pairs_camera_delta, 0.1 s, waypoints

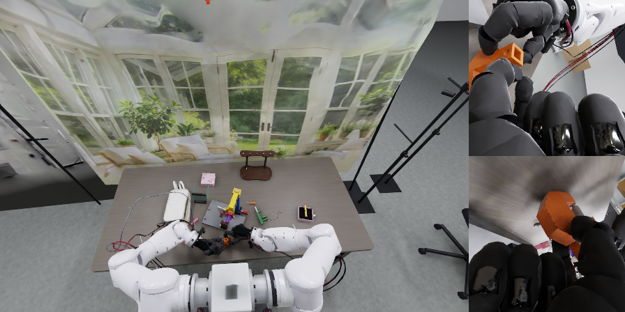R -39 479 1192, -72 69 7, 55 63 -55, 15, tips -13 -137 204, -3 -154 195, -10 -118 108, 4 -116 106, 15 -113 97. L -70 482 1161, 73 -10 67, 56 66 -51, 13, tips -8 146 195, -1 153 180, -8 128 111, 4 125 96, 20 119 86. Camera 1268, -1 -65 -76

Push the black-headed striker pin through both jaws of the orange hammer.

R: position x=+1 y=+1 z=+0 rotation rx=-0.2 ry=+0.0 rz=-0.3 grip=-15 thumb thumb_x=+0 thumb_y=+0 thumb_z=+0 index index_x=+0 index_y=+0 index_z=+0 middle middle_x=+0 middle_y=+0 middle_z=+0 ring ring_x=+0 ring_y=+0 ring_z=+0 little little_x=+0 little_y=+0 little_z=+0 | L: position x=-1 y=+4 z=+3 rotation rx=-0.2 ry=-0.3 rz=+0.1 grip=-13 thumb thumb_x=-1 thumb_y=+0 thumb_z=+0 index index_x=+0 index_y=+1 index_z=+0 middle middle_x=+0 middle_y=+0 middle_z=+0
